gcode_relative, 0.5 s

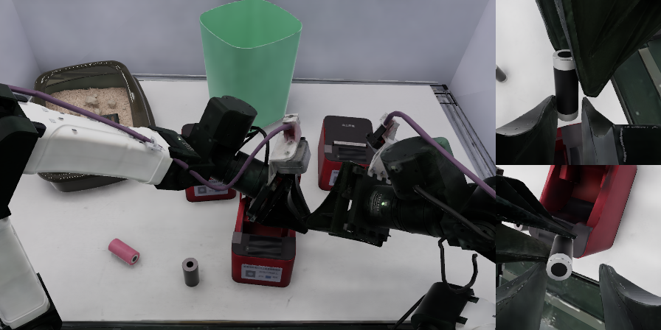R 139 -134 175, 59 52 -62, 14 -82 -55, 46. L 155 -104 164, -29 -90 -32, -95 30 1, 18. Camera -243 3 699, 69 -2 -72, -1 -100 2

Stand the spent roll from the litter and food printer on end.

T1 G91 G1 X-1.2 Y0.7 Z0.1 A0.2 B0.2 C0.4 S46.6
T2 G91 G1 X0.0 Y0.0 Z0.0 A0.0 B0.0 C0.0 S0.0
